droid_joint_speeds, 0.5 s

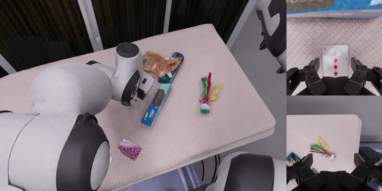R joints -71 -30 31 -138 16 112 -5, 335 -494 330, 0 0 -100, -100 1 0, 85. L joints -24 34 -10 -114 10 147 54, 504 -88 25, 0 0 -100, -65 76 0, 66. Camera 98 13 893, 41 -15 -90, -35 -94 0

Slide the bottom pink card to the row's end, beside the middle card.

[0.00, 0.00, 0.00, 0.00, 0.00, 0.00, 0.00, 0.00, 0.03, 0.06, 0.00, 0.05, 0.00, 0.00, 0.02, 0.23]
